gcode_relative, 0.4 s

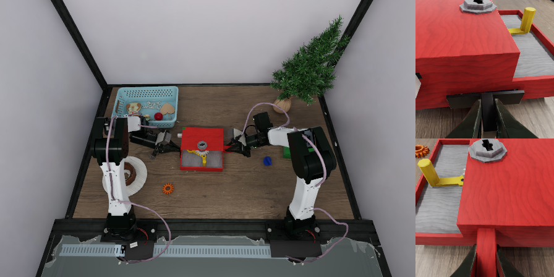R 327 -76 59, 1 86 -50, 100 -1 0, 14. L 335 149 48, -13 -92 -38, -99 14 2, 11. Camera -168 -8 952, 52 2 -85, 0 -100 -2

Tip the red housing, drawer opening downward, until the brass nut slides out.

T1 G91 G1 X0.2 Y-0.6 Z-0.2 A0.2 B0.1 C0.0 S0.0
T2 G91 G1 X0.7 Y-1.5 Z-1.1 A-0.1 B0.1 C-0.1 S5.4
